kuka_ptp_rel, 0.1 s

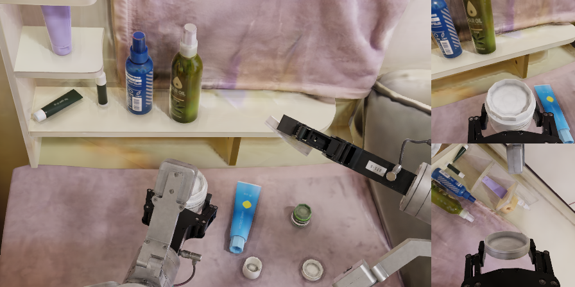R joints 64 55 -99 -118 -67 23 -5, 417 43 307, 56 83 0, -56 38 74, 61. L joints -35 53 87 -101 -58 -16 36, 470 161 87, 90 -27 -34, -29 -96 -1, 62. Camera -5 206 809, 62 -10 -78, -5 -99 9

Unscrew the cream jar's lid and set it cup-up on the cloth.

R: PTP_REL {A1 -1.84, A2 0.00, A3 0.22, A4 -0.63, A5 2.31, A6 2.25, A7 0.26}
R: GRIP(19.4)
L: PTP_REL {A1 2.00, A2 -2.94, A3 -1.54, A4 2.83, A5 0.75, A6 -0.57, A7 2.21}
L: GRIP(20.6)
